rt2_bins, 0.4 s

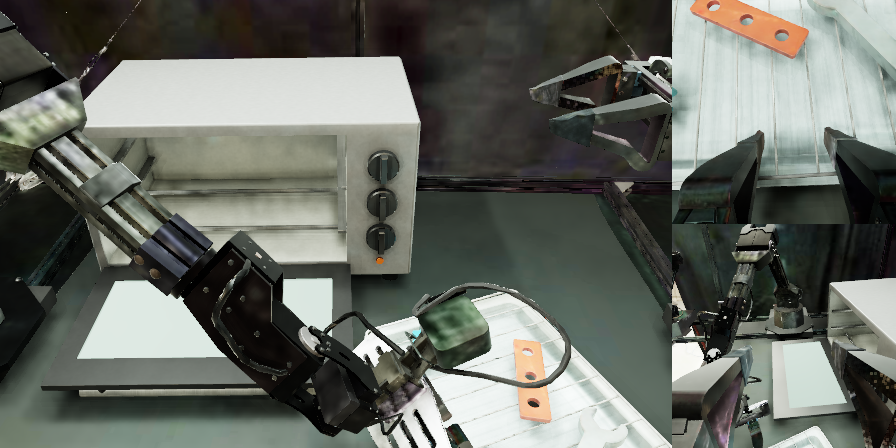R -6 -170 325, -1 100 5, 100 1 -2, 60. L -100 -111 26, 28 -66 -70, -92 -38 -1, 45. Camera -468 -20 510, 84 5 -55, 6 -100 -1

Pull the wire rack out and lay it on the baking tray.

0 128 128 128 128 128 128 2 122 141 147 128 128 128 61
